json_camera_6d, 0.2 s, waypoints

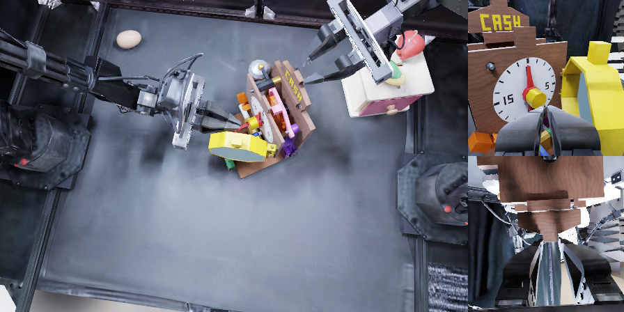R 118 -138 495, -78 48 41, 41 88 -24, 21. L 2 -64 609, 97 25 2, -24 95 -22, 0. Camera 718, -1 -23 -97
{"right": {"position": [0.118, -0.138, 0.495], "rotation": [0.474, 0.018, 0.881, 0.413, 0.878, -0.240], "gripper": 0.021}, "left": {"position": [0.002, -0.064, 0.609], "rotation": [0.069, -0.204, -0.976, -0.240, 0.947, -0.215], "gripper": 0.000}}

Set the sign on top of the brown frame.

{"right": {"position": [0.120, -0.133, 0.494], "rotation": [0.472, 0.024, 0.881, 0.414, 0.877, -0.245], "gripper": 0.000}, "left": {"position": [0.001, -0.064, 0.609], "rotation": [0.070, -0.205, -0.976, -0.240, 0.947, -0.216], "gripper": 0.000}}
